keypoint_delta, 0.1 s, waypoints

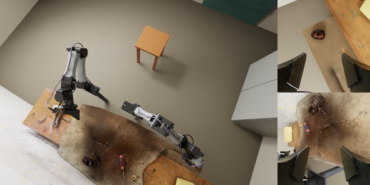R -442 999 62, 1 42 -91, -58 74 34, 69. L 416 1161 -247, 51 46 -73, -82 -1 -58, 80. Camera 1278, 0 97 23, 100 0 0

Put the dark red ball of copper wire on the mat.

R501501498501500498495505503 L527528482486499496499496491
